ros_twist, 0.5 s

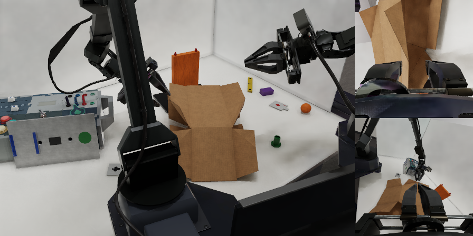R 186 -30 271, 45 86 -24, 85 -33 40, 0. L 352 151 124, -21 -72 -66, 20 62 -75, 41. Camera -395 415 586, 76 -33 -56, -39 -92 0

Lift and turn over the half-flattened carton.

right_twist: {linear: {x: -0.028, y: -0.030, z: -0.104}, angular: {x: -0.12, y: 0.23, z: 0.07}}
right_gripper: {position: 0.000}
left_twist: {linear: {x: 0.005, y: -0.034, z: -0.012}, angular: {x: -0.16, y: 0.17, z: -0.11}}
left_gripper: {position: 0.040}
